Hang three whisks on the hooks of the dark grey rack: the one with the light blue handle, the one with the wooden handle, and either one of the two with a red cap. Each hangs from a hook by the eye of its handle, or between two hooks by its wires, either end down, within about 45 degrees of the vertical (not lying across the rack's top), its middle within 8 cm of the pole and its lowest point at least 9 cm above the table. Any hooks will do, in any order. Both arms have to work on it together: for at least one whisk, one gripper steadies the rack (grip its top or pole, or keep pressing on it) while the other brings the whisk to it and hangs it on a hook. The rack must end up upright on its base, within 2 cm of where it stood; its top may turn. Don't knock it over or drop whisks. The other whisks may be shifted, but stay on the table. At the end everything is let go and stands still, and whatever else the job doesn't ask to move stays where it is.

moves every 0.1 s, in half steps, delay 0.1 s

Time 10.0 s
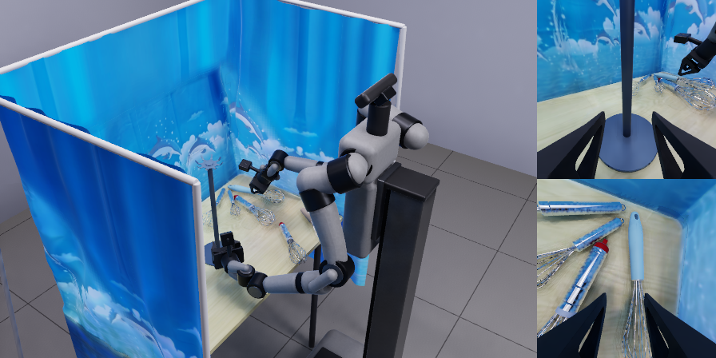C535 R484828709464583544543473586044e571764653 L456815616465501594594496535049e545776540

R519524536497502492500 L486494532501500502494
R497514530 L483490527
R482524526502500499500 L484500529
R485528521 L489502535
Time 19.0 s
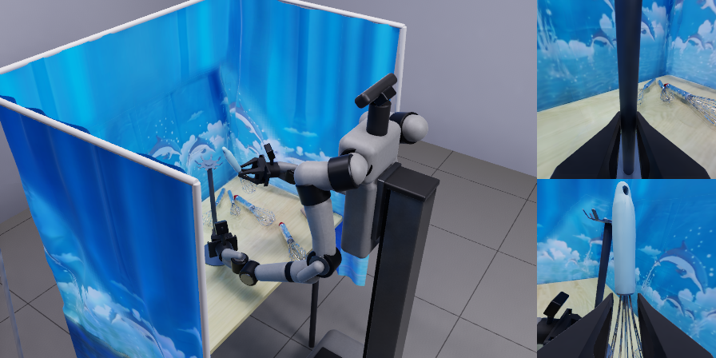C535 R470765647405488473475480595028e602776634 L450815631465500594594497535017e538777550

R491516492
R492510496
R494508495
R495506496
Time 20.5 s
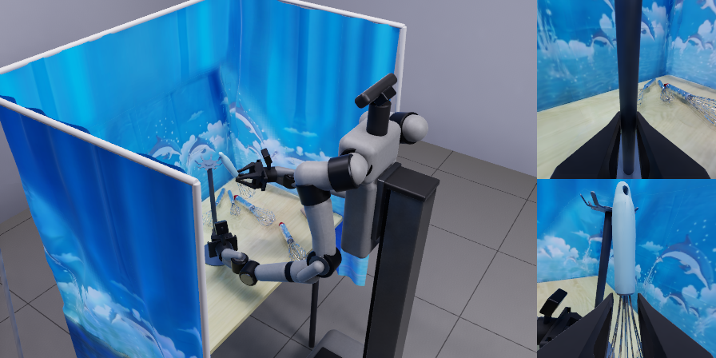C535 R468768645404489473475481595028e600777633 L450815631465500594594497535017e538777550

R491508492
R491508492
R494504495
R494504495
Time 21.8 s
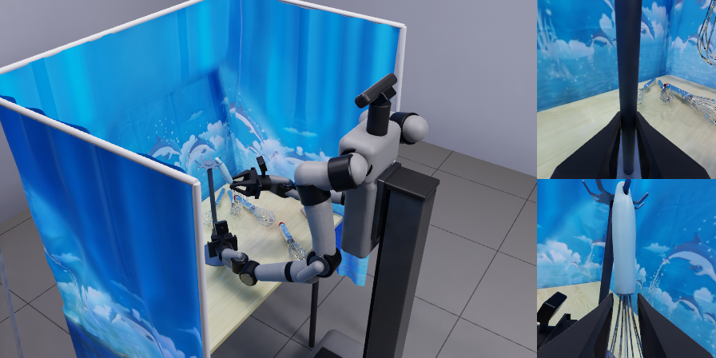C535 R462774640407478469472486595028e591776632 L450815631465500594594497535017e538777550

R474504495483484517490
R472502496483482517490
R472500493482482516490
R474500492482482516490
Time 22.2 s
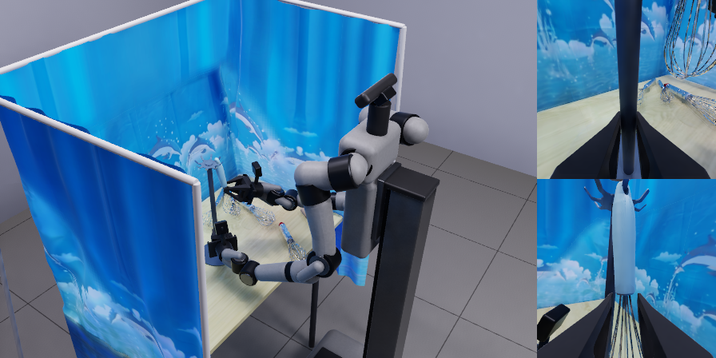C535 R456775638415463462461494592028e580775632 L450815631465500594594497535017e538777550

R485496496490490510522
R495494504497498502522
R502496506500500500519
R502502503
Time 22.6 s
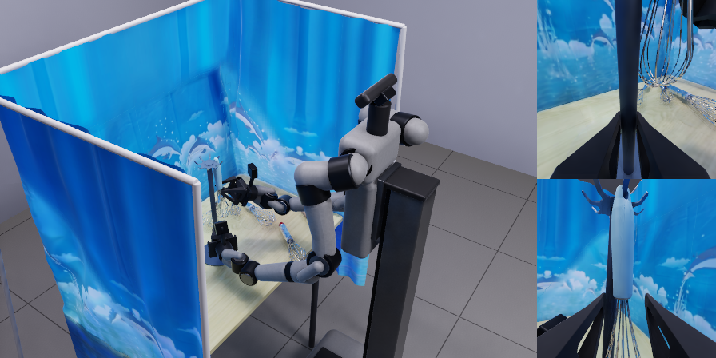C535 R454774637419457460457496590046e574773632 L450815631465500594594497535017e538777550

R502506503
R502506503
R502504503
R512504516
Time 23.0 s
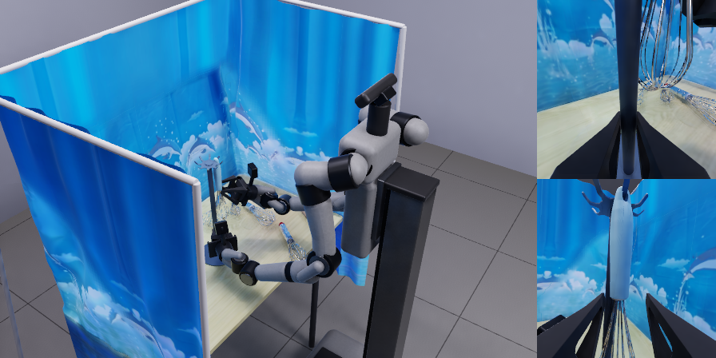C535 R454774637419457460457496590047e575773633 L450815631465500594594497535017e538777550

R521502529
R536500546
R543498552e542504534
R534502540e532500531
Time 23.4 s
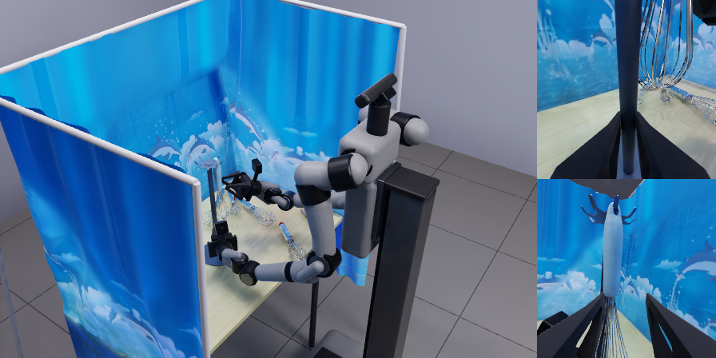C535 R460772645419456461458496591047e578774636 L450815631465500594594497535017e538777550

R523520511516494501525
R518518494529490509525
R518524494535492511513
R518526491537492510500
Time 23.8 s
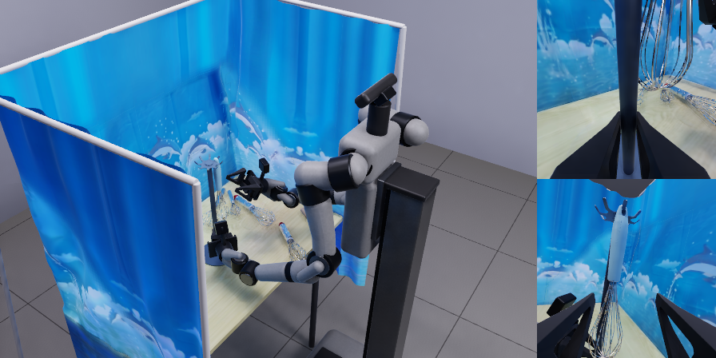C535 R466777647423461450454480587071e580773641 L450815631465500594594497535017e538777550

R516526488536490508500
R514524492536492508500
R512524493538492507500
R512524489538492507500
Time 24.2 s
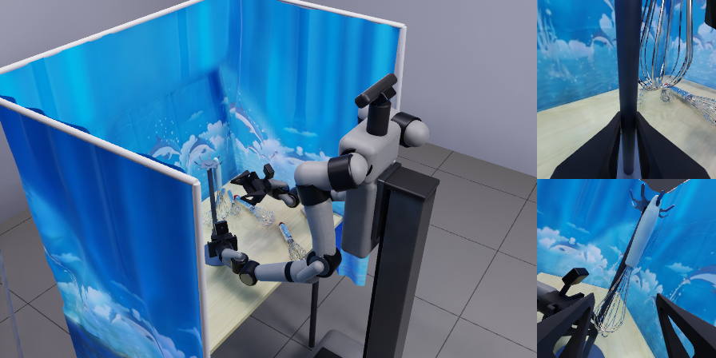C535 R469783645428472436451456575071e576770645 L450815631465500594594497535017e538777550

R510526493536492506500
R508526491538492504500
R507526492537494503500
R505526494537494503500
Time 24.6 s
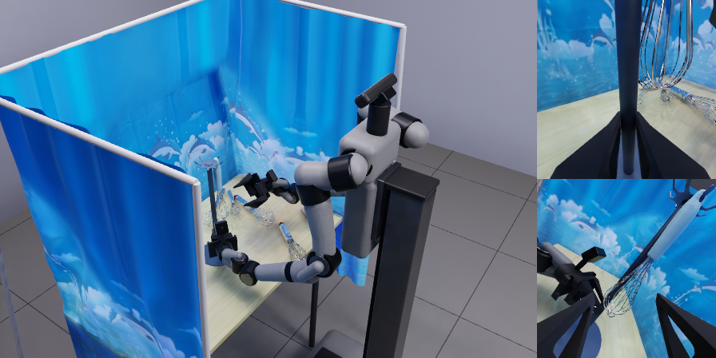C535 R472789643433488427449436557071e573768648 L450815631465500594594497535017e538777550

R502528496536496501500
R500526497537496500500
R500522500536496498500e506500505
R498522501536496498500e509500506
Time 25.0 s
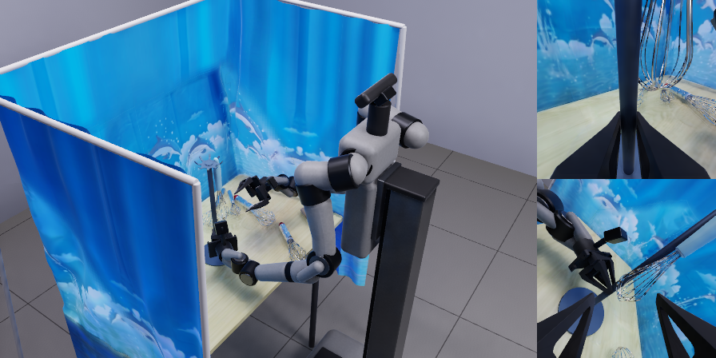C535 R472795643435507424447425539071e572768648 L450815631465500594594497535017e538777550

R504534502538496494500
R501532504537496493500
R498528511534498492500
R500532510535498490500
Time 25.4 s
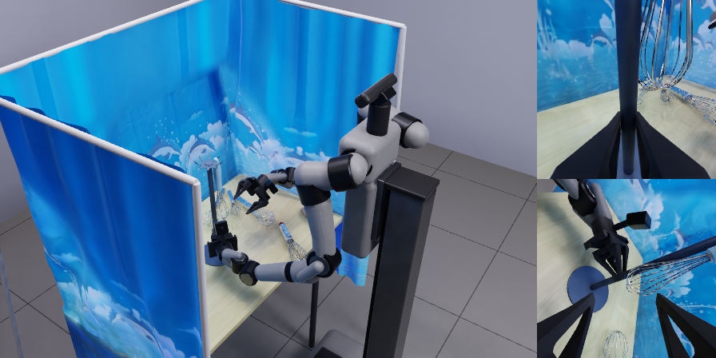C535 R473801644439532428443419512071e573768649 L450815631465500594594497535017e538777550

R499530513535498490500
R501532514535498490500
R500532517536498488500
R501532519536498488500e510498510
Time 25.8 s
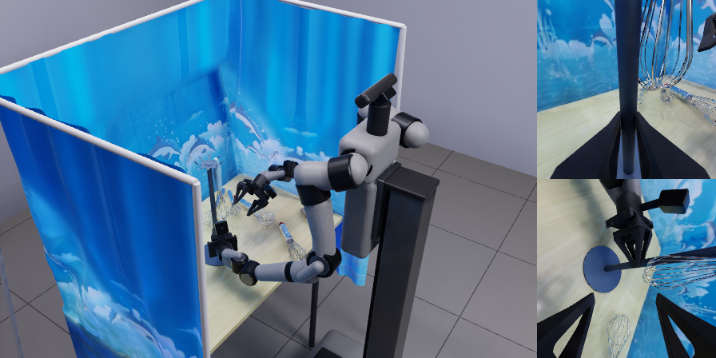C535 R473807648443554438437423490071e574768648 L450815631465500594594497535017e538777550

R501530522535496487500e509494518
R505532524535494487500
R502524533537496486500
R503522528537494486500
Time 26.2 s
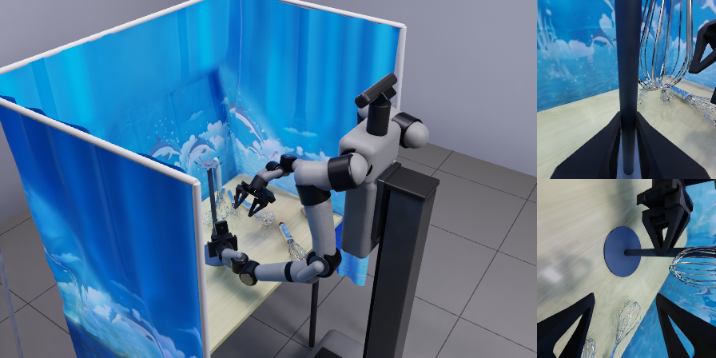C535 R473813653451573452431434471071e575768650 L450815631465500594594497535017e538777550

R507522530535494484500
R509524536535496484500
R510522537534496482500e502486526
R510518535533496481500e500482527
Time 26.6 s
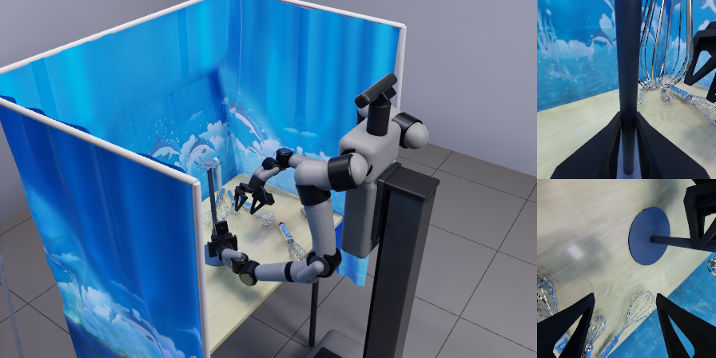C535 R475818658461587470426451455071e574766653 L450815631465500594594497535017e538777550

R514516542535496480500
R514514542535496480500
R516508538533496478500
R516506538532496476500
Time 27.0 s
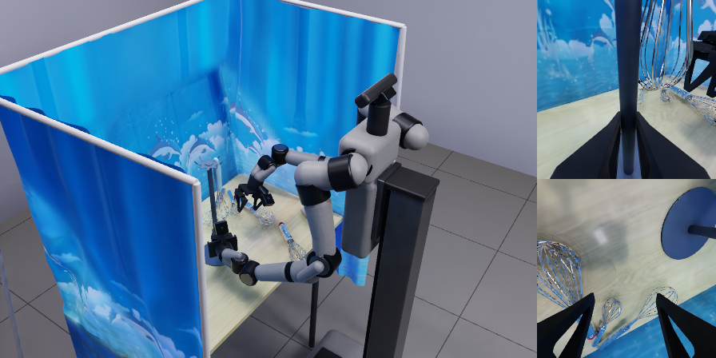C535 R478821666475596491422475443071e573763657 L450815631465500594594497535017e538777550

R517504537529496479500
R515502531524498482500e493476525
R515502524520500483500e496476525
R517502523517500485500
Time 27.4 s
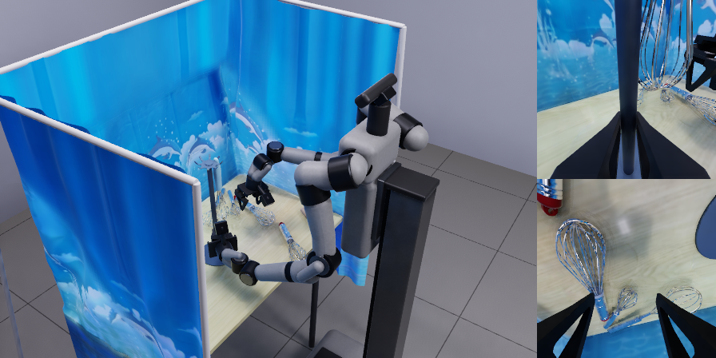C535 R481821672488599508421495439071e571760660 L450815631465500594594497535017e538777550

R511498519512500489500
R511500512510498490500
R511500512510498490500
R510500510510498490500e494476522
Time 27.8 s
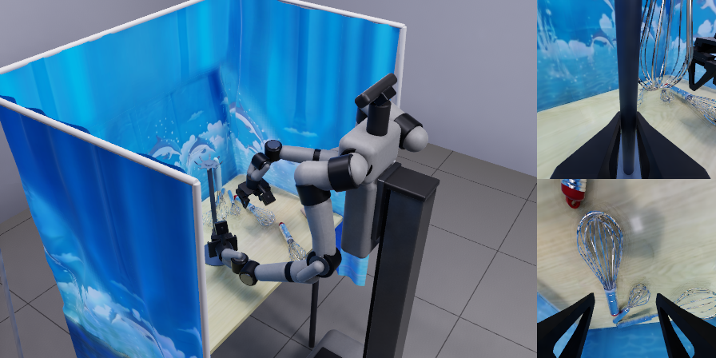C535 R483820676495599515421505439071e570757662 L450815631465500594594497535017e538777550

R510502510510498490500e496472525
R508500511505500494500
R503498508
hold
